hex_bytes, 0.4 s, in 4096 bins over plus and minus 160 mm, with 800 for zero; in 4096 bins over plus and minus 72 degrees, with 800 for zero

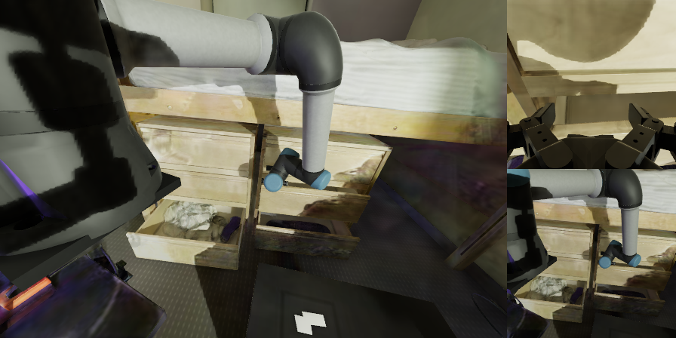R 158 503 774, 20 52 83, 98 -5 -20, 85. Camera -172, 3 48 88, 100 -7 0

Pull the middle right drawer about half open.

7C37F68D58A37657F7000
